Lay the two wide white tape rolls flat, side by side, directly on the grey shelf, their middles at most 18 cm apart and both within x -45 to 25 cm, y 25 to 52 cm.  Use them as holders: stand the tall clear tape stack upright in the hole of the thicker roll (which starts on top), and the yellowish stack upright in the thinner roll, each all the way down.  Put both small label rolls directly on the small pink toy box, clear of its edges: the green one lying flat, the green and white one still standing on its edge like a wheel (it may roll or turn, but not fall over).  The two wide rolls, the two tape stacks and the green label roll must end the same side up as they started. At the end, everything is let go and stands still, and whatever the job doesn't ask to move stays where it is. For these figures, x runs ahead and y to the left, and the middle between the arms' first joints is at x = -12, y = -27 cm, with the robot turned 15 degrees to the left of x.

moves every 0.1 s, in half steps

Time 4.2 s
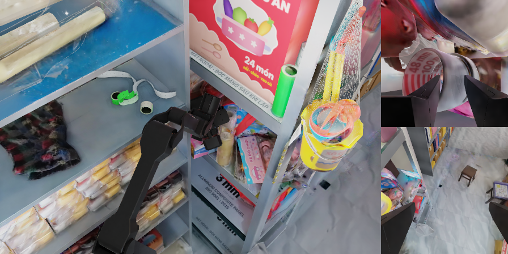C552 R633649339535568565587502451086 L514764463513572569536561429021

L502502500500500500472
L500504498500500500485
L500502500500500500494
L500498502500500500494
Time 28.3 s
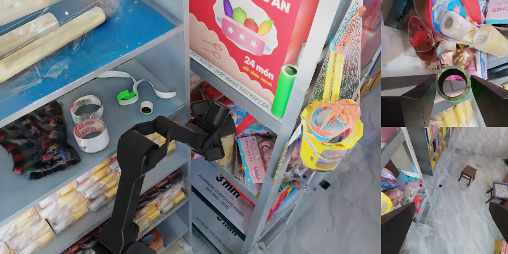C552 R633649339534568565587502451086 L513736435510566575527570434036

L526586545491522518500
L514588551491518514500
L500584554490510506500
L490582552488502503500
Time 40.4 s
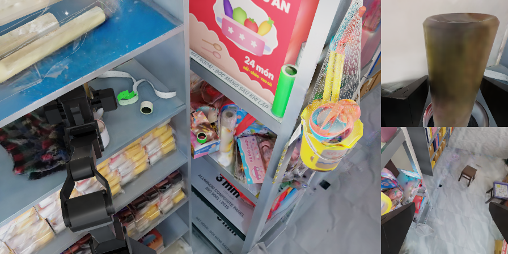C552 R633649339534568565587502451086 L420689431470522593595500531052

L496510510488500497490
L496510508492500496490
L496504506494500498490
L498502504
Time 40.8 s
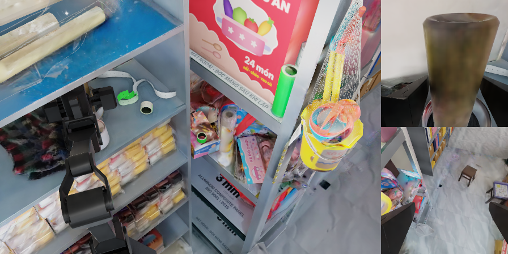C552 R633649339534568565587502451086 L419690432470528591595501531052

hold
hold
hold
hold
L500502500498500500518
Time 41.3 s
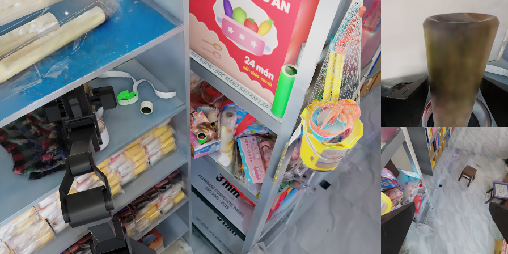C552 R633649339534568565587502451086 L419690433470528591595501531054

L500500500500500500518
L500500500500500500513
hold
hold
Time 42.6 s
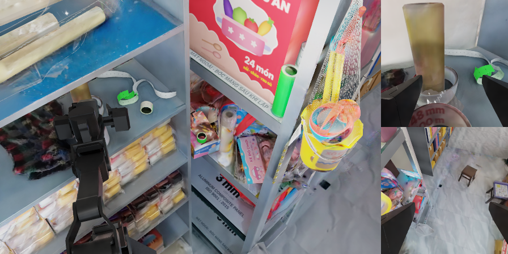C552 R633649339534568565587502451086 L435692417482528594598503518069

L619518473498520502500
L614520487498518502500
L608524493498518502500
L602530499498518500500
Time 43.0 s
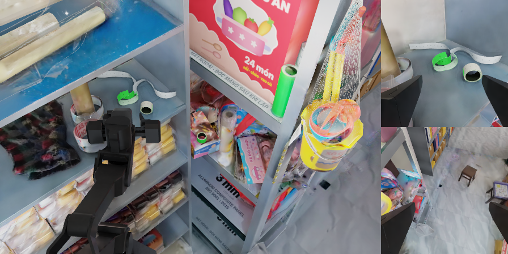C552 R633649339534568565587502451086 L458696414494529596600505505069

L598536504500516500500
L603546509500518500500
L611556515502520500500
L613564521502520498500
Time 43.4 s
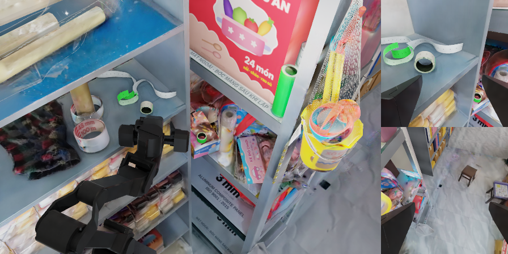C552 R633649339534568565587502451086 L479706415507529596599506491069

L609568525502520498500
L598574534502516498500
L588578540502514498500
L580578547502512496500
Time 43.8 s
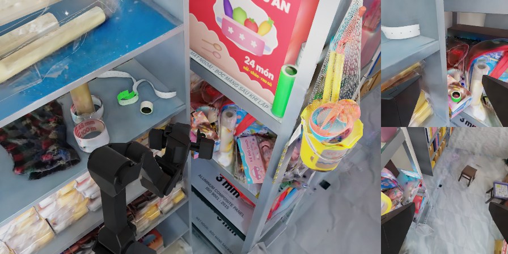C552 R633649339534568565587502451086 L498721422518527594598505480069

L574580549502508496500
L572584551502506498500
L572584553502506498500
L572586555500506498500
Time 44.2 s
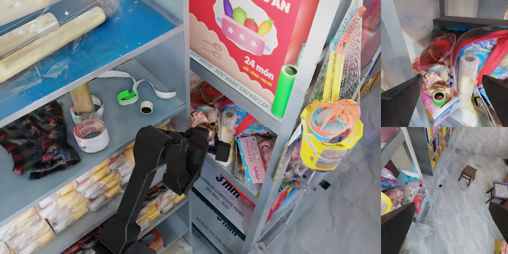C552 R633649339534568565587502451086 L512739432523526594597503475069

L573586557500506498500
L567582557
L563576557502502498500
L550562554
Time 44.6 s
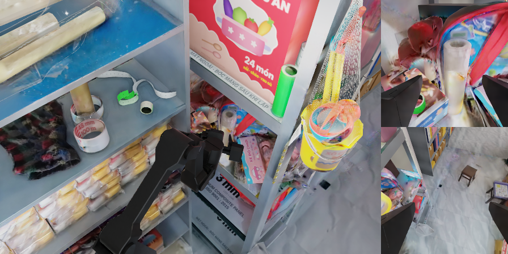C552 R633649339534568565587502451086 L525755443526526593596502473069

L538550548
L526532537500498498500
L517522529
L509512516
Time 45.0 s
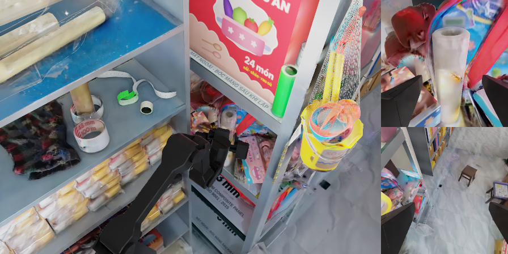C552 R633649339534568565587502451086 L530762450525526593596501474069

L502502506
hold
hold
L503508516
L507514530500498500500
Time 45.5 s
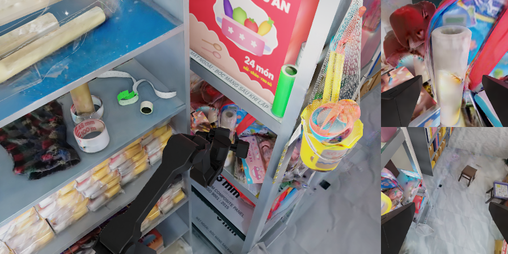C552 R633649339534568565587502451086 L531763452525526593597501474069

L512520544
L512520550500498498500
L512514544
L509512532
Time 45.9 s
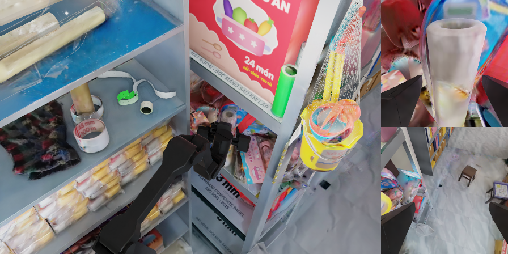C552 R633649339534568565587502451086 L533766460524526594597501475069

L505508522502502500500
L505506516
L502504508500502500492
L502500504500500500492
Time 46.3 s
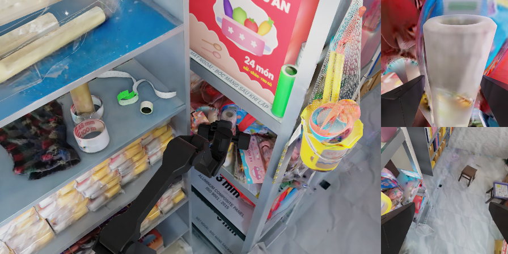C552 R633649339534568565587502451086 L533768464525525594597500474063

L500500500500500500485
L500498500500500500485
L500502498500500500485
L500500500500500500485
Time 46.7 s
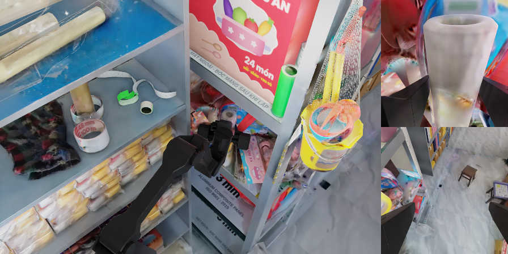C552 R633649339534568565587502451086 L533768464525525594597501474049

L502500500500500500485
L500500500500500500485
L500502500500500500492
L502500500500500500492
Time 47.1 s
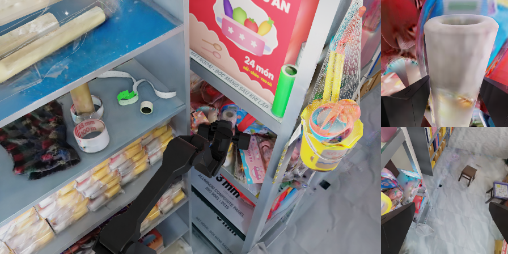C552 R633649339534568565587502451086 L533768464525525594597501474049

L500500502500500500492
L500500500
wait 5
L502484494502500496490
L503472486502500494490
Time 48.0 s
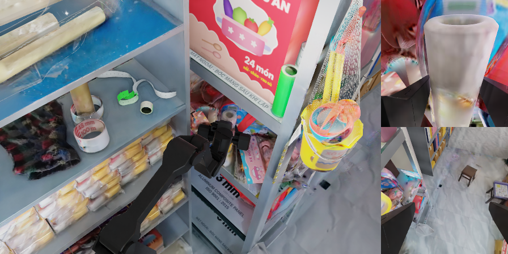C552 R633649339534568565587502451086 L533768463525525594597501474049

L505446476506502490490
L505426470507502486490
L496416460507502488490
L492412454508504490490
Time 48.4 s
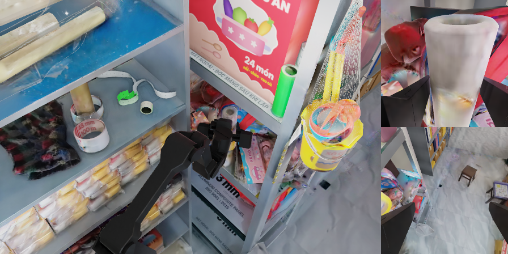C552 R633649339534568565587502451086 L533753456528520594596494473048

L482414447508506494490
L475416443508506496490
L463418434506506500490
L453420430506508504490
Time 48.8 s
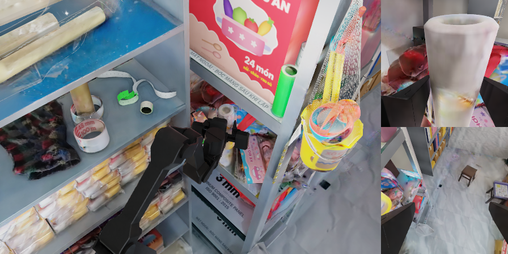C552 R633649339534568565587502451086 L528737443533515593595493468048

L449424432506508504490
L449428436506506504490
L441420437506504504490
L439410433508502504490
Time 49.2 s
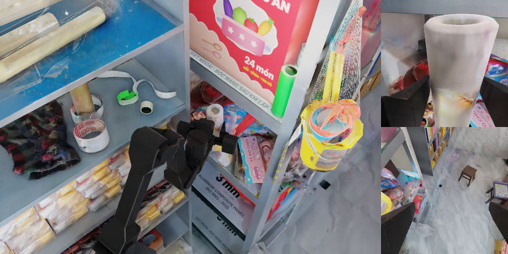C552 R633649339534568565587502451086 L517721430536513592593497464048

L433404433510500502490
L431402435512498499490
L425400439512494497490
L423404439512492497490
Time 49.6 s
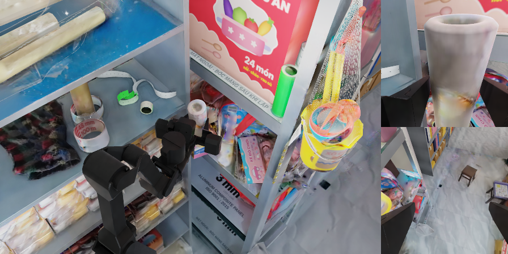C552 R633649339534568565587502451086 L505704419535506594594499465048

L417406442512488497490
L415406444512484497490
L411410444514480497490
L405414442516478497490
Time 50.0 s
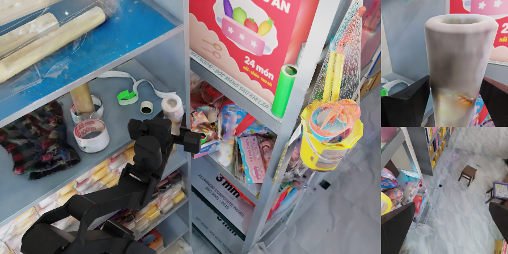C552 R633649339534568565587502451086 L486683407523496597597500477048

L399420442516474497490
L395426443516470497490
L389436441518466499490
L387440439522464499490
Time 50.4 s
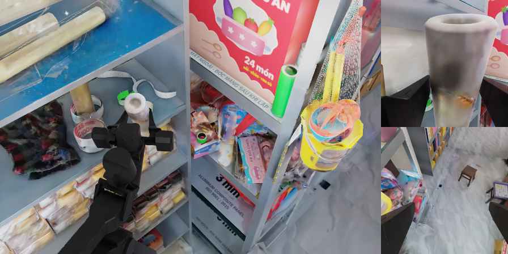C552 R633649339534568565587502451086 L464670396502484599600501498048

L391452445520464501490
L394460449518464501490
L408474464512470501490
L421484475508474502490
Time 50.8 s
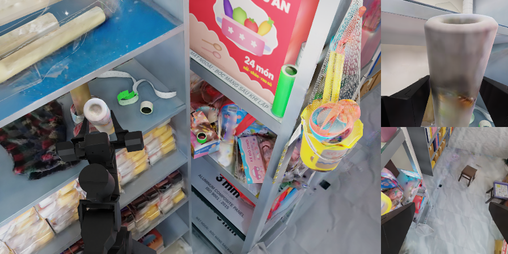C552 R633649339534568565587502451086 L444663388479473594598500522048

L444496490502484500490
L460504498498488500490
L482500501
L494498500
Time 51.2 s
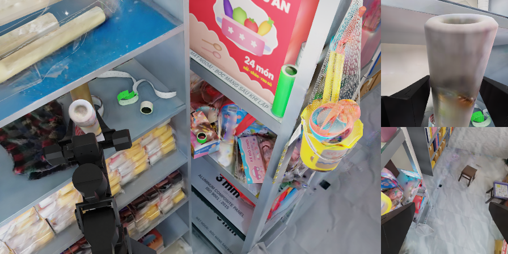C552 R633649339534568565587502451086 L437663387473474593596500528048

hold
L500496498
L500496498
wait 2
L488506507496498498490
L477516515490496496490
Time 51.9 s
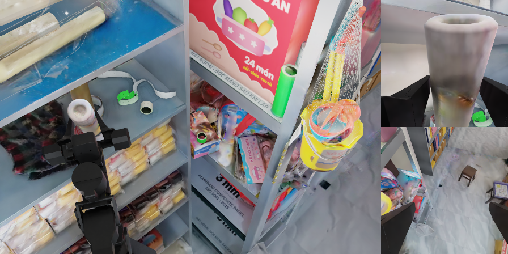C552 R633649339534568565587502451086 L436664388471476593596500530048

L475520531484496495490
L480520543480500493490
L484514541478500493490
L488510535478500493490
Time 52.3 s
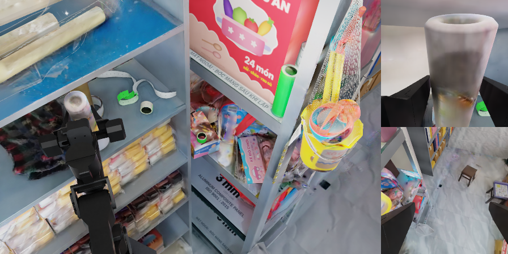C552 R633649339534568565587502451086 L432668396470492595595500530048

L491510530478500493490
L489512529478498493490
L491522528476500493490
L491530528478500493490
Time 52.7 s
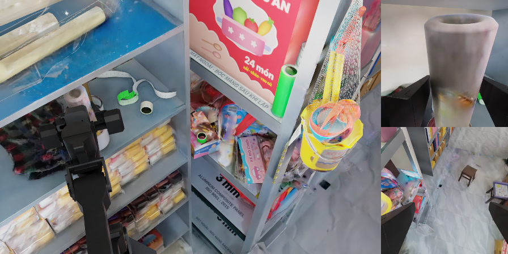C552 R633649339534568565587502451086 L430671401470507595595500531048

L491536526478500493490
L491536526480500495490
L493528520484500495490
L495524514488500497490
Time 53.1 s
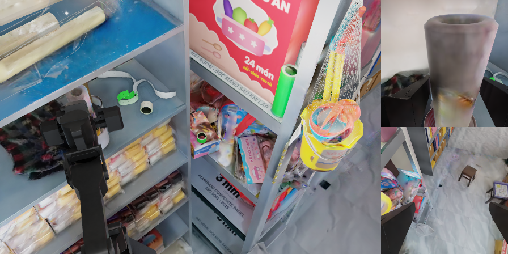C552 R633649339534568565587502451086 L429678406471522593595500530048

L496518508492500498490
L498514506
L500508504
hold
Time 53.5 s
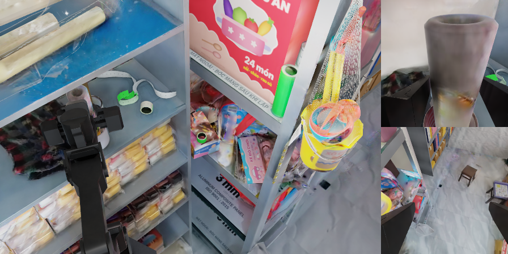C552 R633649339534568565587502451086 L428680407471524592595501530048

hold
hold
hold
L500502500498500498523
L500502500498500498523
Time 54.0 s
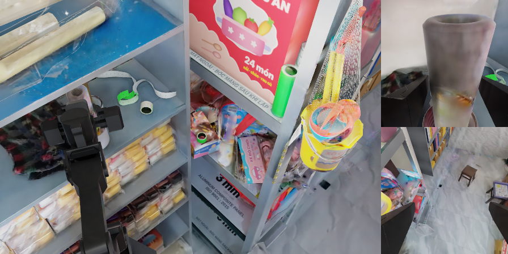C552 R633649339534568565587502451086 L429680407471525592595501530064

L500500500500500500517
hold
hold
hold
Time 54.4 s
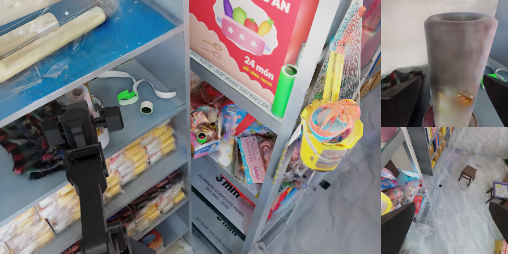C552 R633649339534568565587502451086 L429680407471525592595501530071

hold
L503500486496500498500
L509502472492500496500
L520504453486502495500
L527506443484504495500
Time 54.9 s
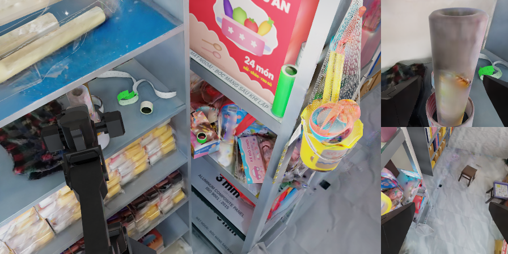C552 R633649339534568565587502451086 L430681402471530591595500530071

L554524458476506491478
L579540478469506489478
L587548512468508489491
L584550538470510491509
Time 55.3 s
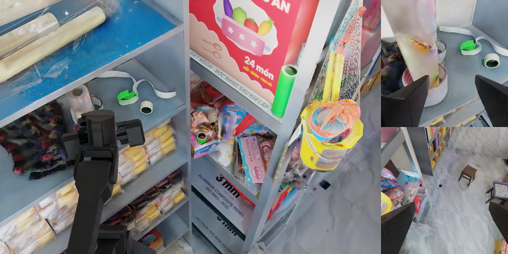C552 R633649339534568565587502451086 L446687398480550584597499524050

L579552561472510493500
L577558573472512495500
L563552575474512495500
L553546576476512497500
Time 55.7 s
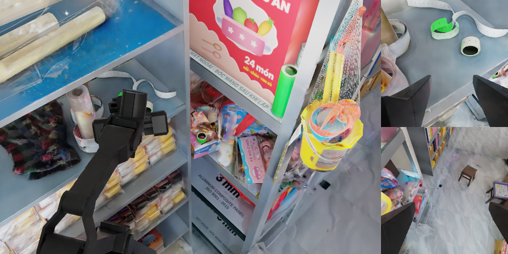C552 R633649339534568565587502451086 L460699411487568573599501516048

L537538566480512497500
L525534559482510499500
L512526544486508499500
L509518534490506498500
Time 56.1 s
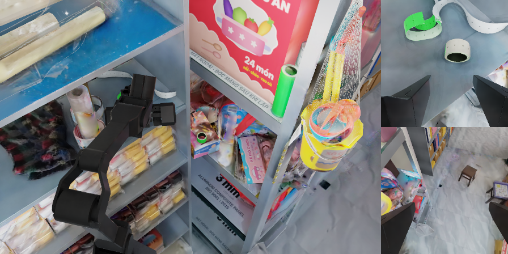C552 R633649339534568565587502451086 L464705422493576565599501510048

L505508518
L502502506
hold
hold
L503508512498504500500
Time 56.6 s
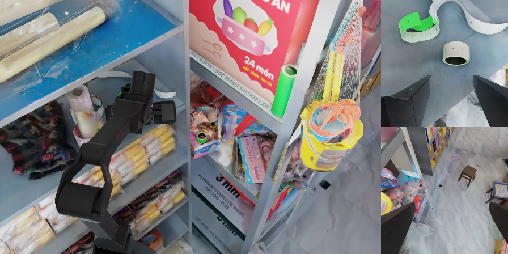C552 R633649339534568565587502451086 L465706423494577564600500509048

L505516526496506500500
L504520536496508500500
L502518540496508500500
L500514534496506500500
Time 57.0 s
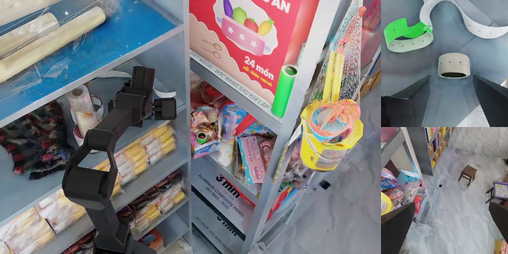C552 R633649339534568565587502451086 L465710430497579561600501504048

L501512526
L501508520
L501506514
L500502508500502500495
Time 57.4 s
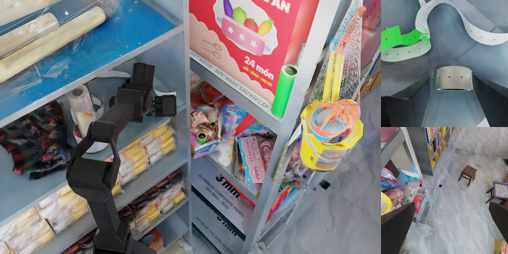C552 R633649339534568565587502451086 L465711434497579561600501504047

L500502502500502500495
L500500500500502500490
L502502500500500500490
L502500500500500500490
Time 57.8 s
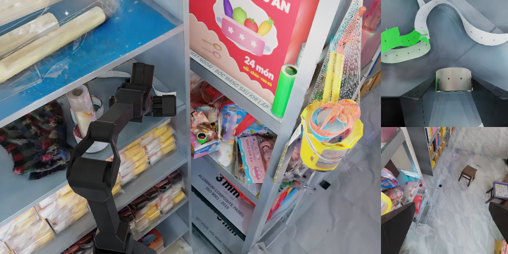C552 R633649339534568565587502451086 L465712434498579561600501503035

L500500500500500500490
L500500500500500500490
L500500500500500500490
L500500500500500500505
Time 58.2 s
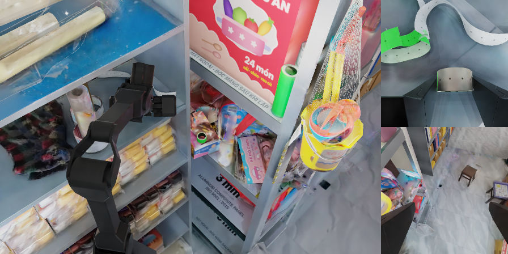C552 R633649339534568565587502451086 L465712434498579561600501503033

hold
hold
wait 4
L514492497500504502500
L530484495502506504500
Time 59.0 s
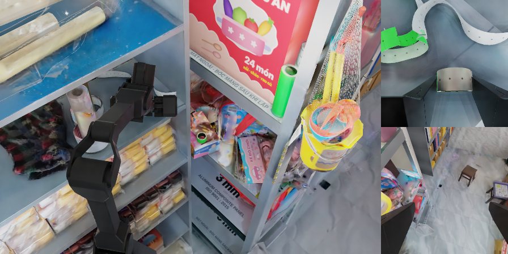C552 R633649339534568565587502451086 L467711433498579561600501501033

L554474490504512508500
L567468487506516510500
L591484482509522512500
L611498481511524514500
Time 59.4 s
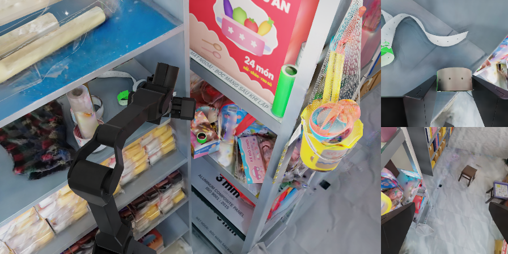C552 R633649339534568565587502451086 L482707430501576565599509489033

L618536489511528518500
L614562499513528519500
L597588512511528520500
L585594520513526517500
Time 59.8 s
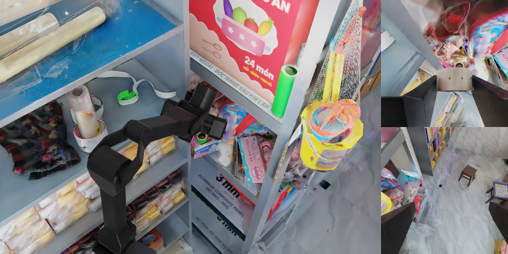C552 R633649339534568565587502451086 L504720430505571570593523470033

L569592527511522518500
L561588527511520516500
L557582529509520514500
L553584532509520514500
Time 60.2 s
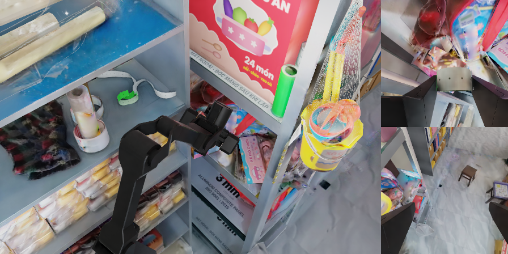C552 R633649339534568565587502451086 L515736435508567573586533460033

L554584538511518514500
L552588542509518514500
L544582550507514514500
L538578554505512514500
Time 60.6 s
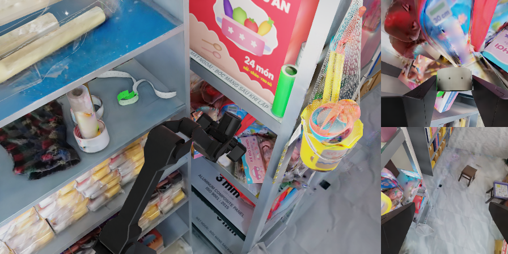C552 R633649339534568565587502451086 L526756444511564576575544451033

L521570565501504512500
L505564574497498512500
L481556577494490508500
L463552576492486506500
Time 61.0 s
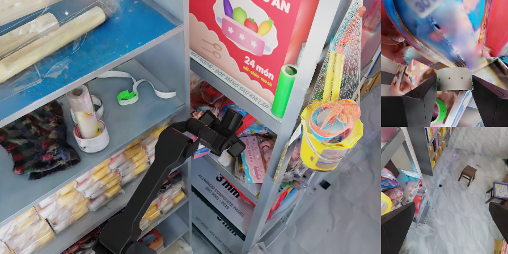C552 R633649339534568565587502451086 L525769458505567574573548451033

L453544562492484502500
L450536552492484500500
L458528536494486500500
L463522526496488500500
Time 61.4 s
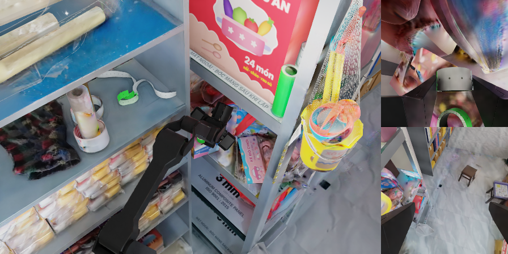C552 R633649339534568565587502451086 L517776467497570571577547456033

L471516515496492500500
L479512513498494498500
L482510511498494498500
L486506509
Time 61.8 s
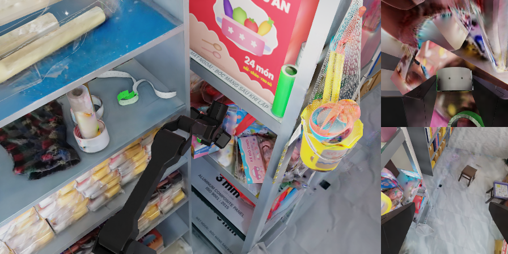C552 R633649339534568565587502451086 L512779470494572570579546460033

L490504504
hold
hold
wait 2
L500500500500500500514
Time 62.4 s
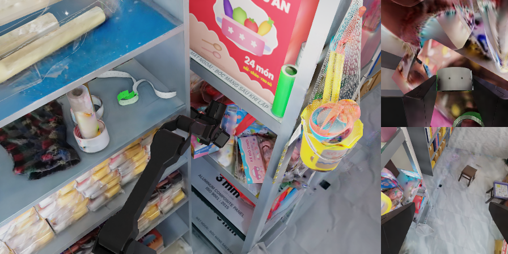C552 R633649339534568565587502451086 L511779470494572569580545460035

L500500500500500500512
L500500500500500500507
hold
hold
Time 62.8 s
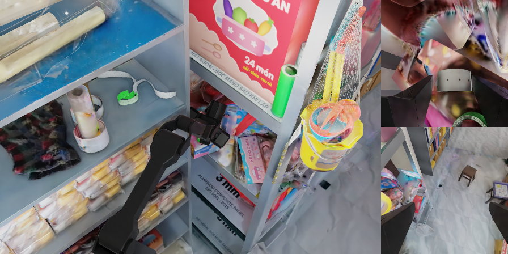C552 R633649339534568565587502451086 L511779470494572569580545460044

hold
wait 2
L502488494500504502500
L503478488500508504500
L515462483502512504500
